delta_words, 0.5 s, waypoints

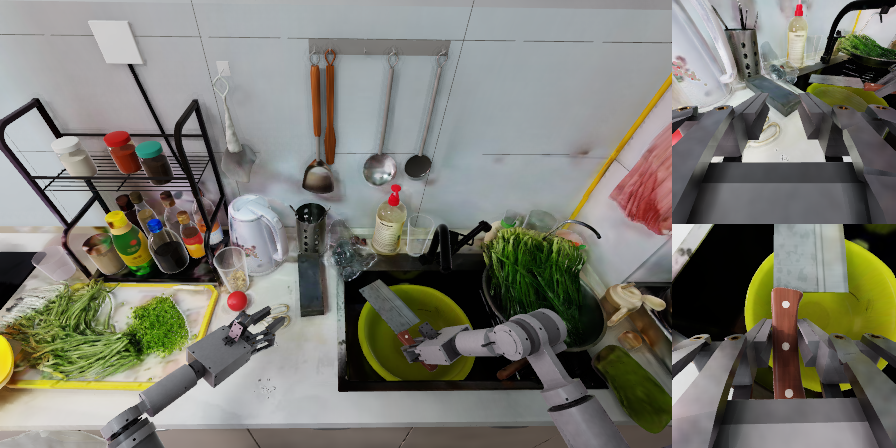R 211 810 377, -25 89 38, 84 0 54, 26. L -147 723 408, 56 35 75, 80 -2 -59, 34. Base. Camera 1016, 1 70 72, 100 -1 0

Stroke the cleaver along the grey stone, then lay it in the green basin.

R right 30 down 39 near 8 tipnear 8 cw 10 tipright 4 close 26 L left 1 down 1 tipleft 1 open 1 B500500500
